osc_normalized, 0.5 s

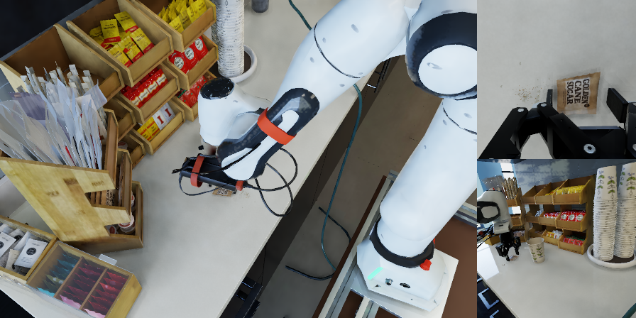R 438 82 10, -1 2 -100, 98 22 0, 67. Camera 91 539 862, 34 -52 -79, -84 -54 -1

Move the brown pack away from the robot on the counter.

[0.004, -0.003, 0.322, 0.002, 0.002, -0.004, -0.53]
